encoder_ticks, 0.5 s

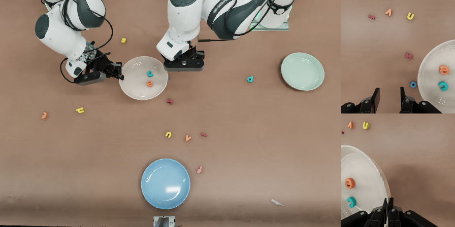R joints 21 4 13 -138 48 151 -6, 429 -183 158, 3 47 -88, -2 -88 -47, 5. L joints -19 18 -30 -100 11 114 -54, 433 71 251, 3 3 -100, 1 -100 -3, 37. Camera 870 36 1042, -31 -1 -95, -2 100 -1
2286,2091,2191,475,2598,3765,1974,5,1826,2255,1704,906,2171,3347,1430,37

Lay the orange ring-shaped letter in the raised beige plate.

2180,2170,2094,564,2552,3652,1833,0,1835,2238,1700,890,2139,3353,1454,37
